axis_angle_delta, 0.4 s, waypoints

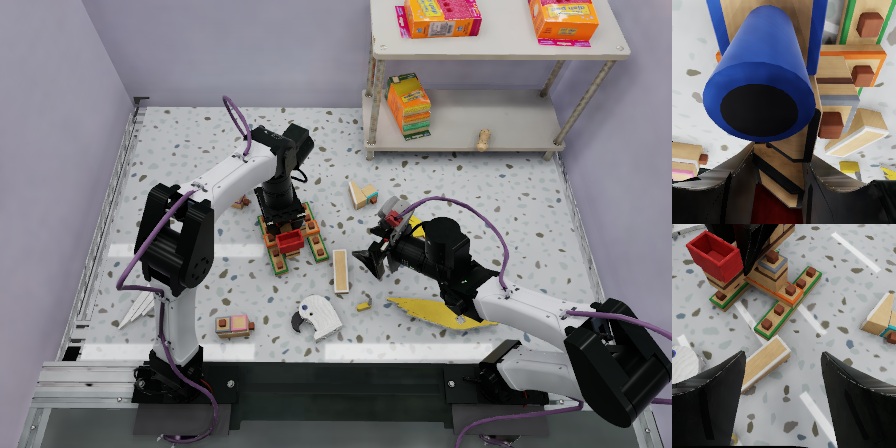R 256 -49 138, 55 79 -26, 82 -57 0, 61. L 297 118 87, -2 2 -100, 32 -95 -2, 31. Camera -170 15 961, 49 0 -87, 0 -100 1

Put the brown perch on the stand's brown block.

right position: 0.0 0.0 0.0; gripper: 6.0
left position: 0.1 -0.1 0.3; rotation: -0.80 -0.60 -0.01 0.3; gripper: 0.0
